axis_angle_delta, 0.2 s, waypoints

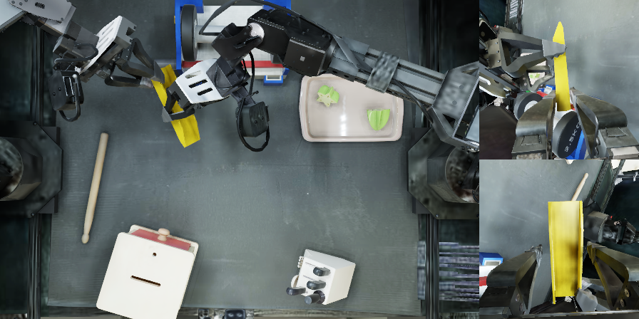R 102 95 185, -43 57 -70, -40 57 72, 56. L 149 134 208, -38 -71 -60, -21 69 -69, 17. Camera -1 1 854, 3 -1 -100, 1 -100 1

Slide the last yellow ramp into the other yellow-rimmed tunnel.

right position: 0.2 -0.1 0.4; rotation: 0.66 -0.23 -0.71 0.2; gripper: 5.7
left position: 0.1 0.0 0.1; rotation: -0.18 -0.42 0.89 0.3; gripper: 0.4
